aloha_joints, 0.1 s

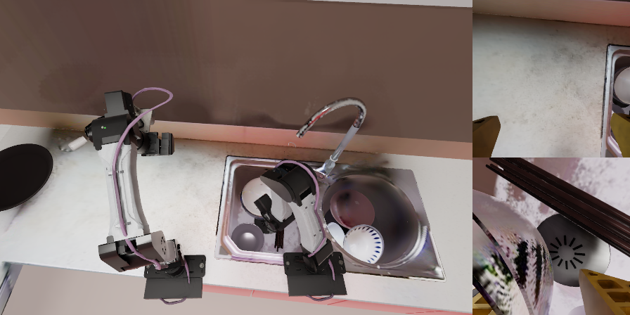R joints 37 125 20 33 15 106, 214 -122 75, 39 -3 -92, -88 -32 -36, 41. L joints 13 78 99 -84 7 10, 276 272 521, 47 -2 -88, 1 -100 2, 94. Camera -169 27 1145, 54 -1 -84, -2 -100 -1
[0.224, 1.360, 1.723, -1.464, 0.115, 0.181, 1.00, 0.645, 2.176, 0.341, 0.572, 0.253, 1.853, 0.43]

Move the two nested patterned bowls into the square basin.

[0.224, 1.360, 1.723, -1.464, 0.115, 0.181, 1.00, 0.668, 2.043, 0.307, 0.495, 0.224, 1.877, 0.44]
